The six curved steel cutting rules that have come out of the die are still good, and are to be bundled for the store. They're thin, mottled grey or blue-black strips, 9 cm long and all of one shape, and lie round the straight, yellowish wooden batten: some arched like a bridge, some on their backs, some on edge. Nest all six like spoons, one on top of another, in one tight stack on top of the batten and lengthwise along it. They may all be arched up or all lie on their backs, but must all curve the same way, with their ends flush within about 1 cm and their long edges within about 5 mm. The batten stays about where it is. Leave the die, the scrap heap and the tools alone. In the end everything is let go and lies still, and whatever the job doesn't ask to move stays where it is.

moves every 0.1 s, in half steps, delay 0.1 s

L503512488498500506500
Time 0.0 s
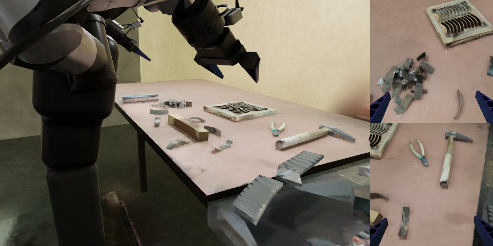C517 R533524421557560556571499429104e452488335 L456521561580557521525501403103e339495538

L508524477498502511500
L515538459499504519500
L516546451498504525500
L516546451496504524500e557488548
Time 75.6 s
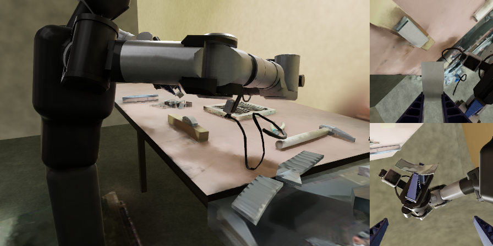C517 R507533474421518559439481423103e515513392 L491548490550558435580441509022e399490561

L506528480509482530490
L508524481510480528490
L508520481510480528490
L507518483509480530490e547458462
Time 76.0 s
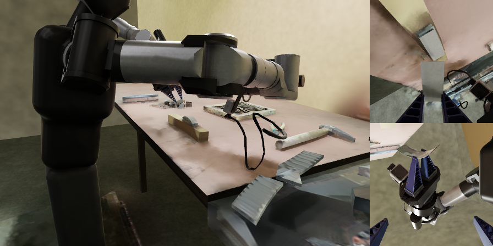C517 R507533474421518559439481423103e515513392 L492554486544572446590460519022e408481556

L509514487509480530490e547462459
L508510488507482526490
L506506494504488515490
L506506499506488516490
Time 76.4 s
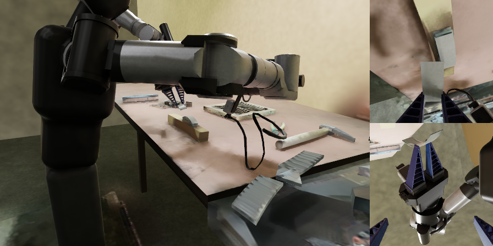C517 R507533474421518559439481423103e515513392 L493557483534583455593478530022e417473548

L505506496506486521490
L506502494505486518490
L507504497507486519490
L505506496506484521490
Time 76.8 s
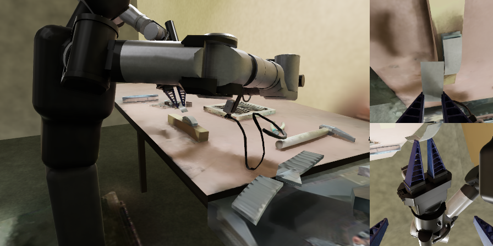C517 R507533474421518559439481423103e515513392 L494559482526588462592490539022e422470542

L507502497504488515490
L504502501504492512490
L504500501502492511490
L504498501501494506490
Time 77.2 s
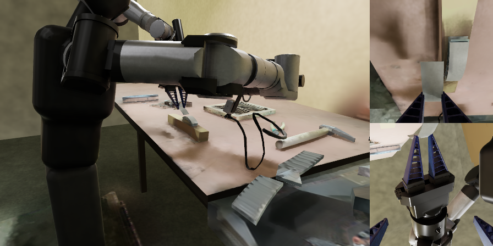C517 R507533474421518559439481423103e515513392 L494560481518592466589499546022e427468536

hold
hold
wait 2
L508502503
L514504504
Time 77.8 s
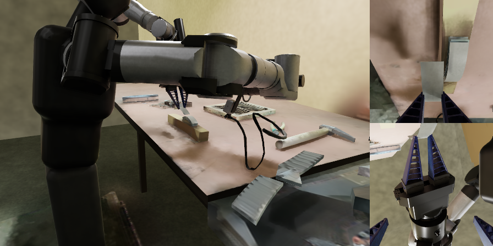C517 R507533474421518559439481423103e515513392 L495559481518593467588500547022e429468535

L523508508500502500490
L529512510500504500490
L531516508
L526520508
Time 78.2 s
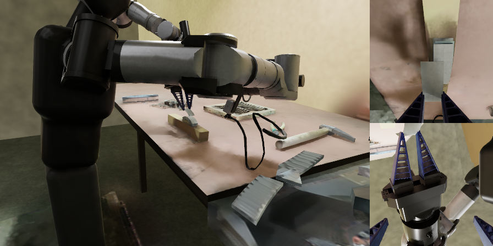C517 R507533474421518559439481423103e515513392 L500561483517593467589500546022e432471535

L514520504e516526508
L504520501e509524511
L501514498
L500508500
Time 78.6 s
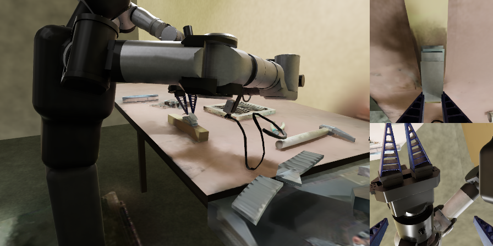C517 R507533474421518559439481423103e515513392 L502566483517593467589500546022e435475536

L500504500500502500514
L500502500500502500513
L501500498500502500510
hold
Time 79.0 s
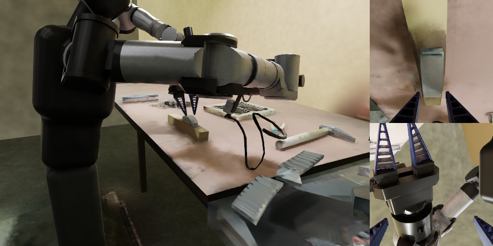C517 R507533474421518559439481423103e515513392 L503566483517593467589500545033e435476536

hold
hold
L500488500
L500476500
L502448501
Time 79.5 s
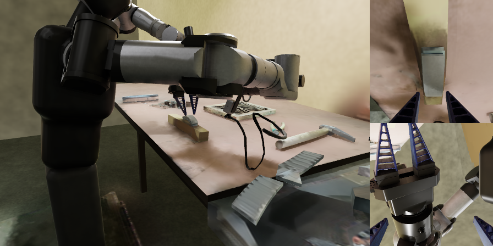C517 R507533474421518559439481423103e515513392 L502564483516593467589500545033e434475536

L502428501
L504434501
L504450501
L504474501
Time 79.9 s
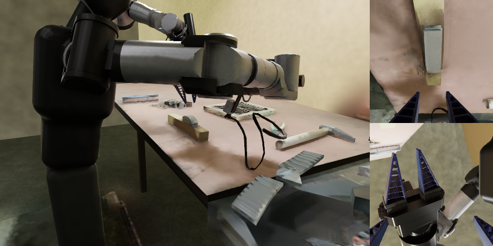C517 R507533474421518559439481423103e515513392 L502554483516593467590500545033e432472536

L504490501e497504508
Le499506509
hold
hold
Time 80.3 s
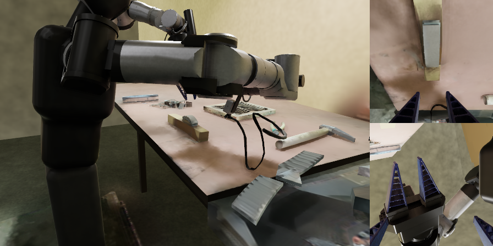C517 R507533474421518559439481423103e515513392 L502552483517593466589500545033e432472536

hold
hold
hold
hold
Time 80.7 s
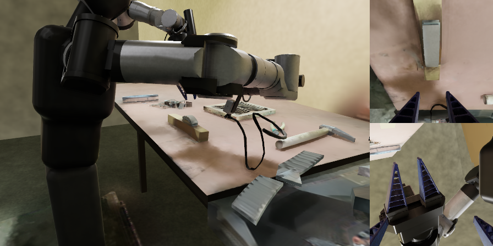C517 R507533474421518559439481423103e515513392 L503551483517593466589500545033e432472536

hold
hold
hold
hold
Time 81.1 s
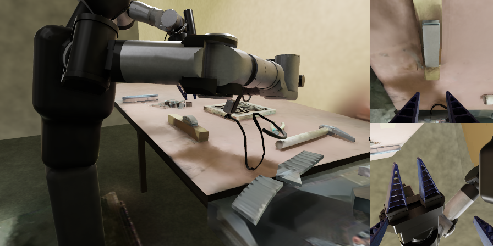C517 R507533474421518559439481423103e515513392 L502551483517593466589500545033e432472536

hold
hold
hold
hold
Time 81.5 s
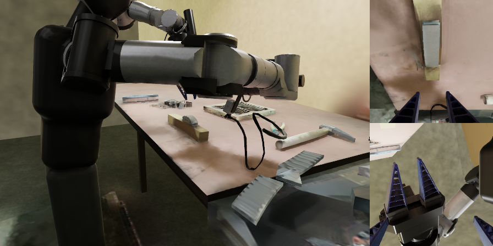C517 R507533474421518559439481423103e515513392 L503551483517593466589500545033e432472536

done
